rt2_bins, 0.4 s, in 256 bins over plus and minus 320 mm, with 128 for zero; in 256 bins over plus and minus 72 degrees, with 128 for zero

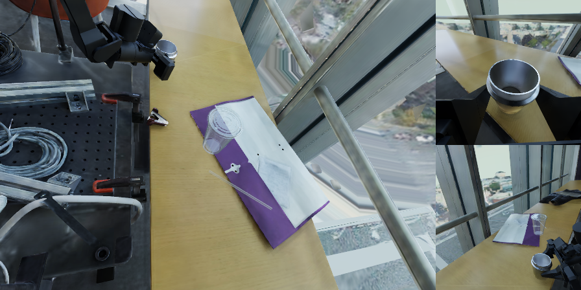R 428 303 69, 73 58 -36, 62 -79 -1, 64. Camera 347 -320 518, 37 50 -79, 93 -16 33

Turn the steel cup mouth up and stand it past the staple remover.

0 128 133 126 128 128 128 186
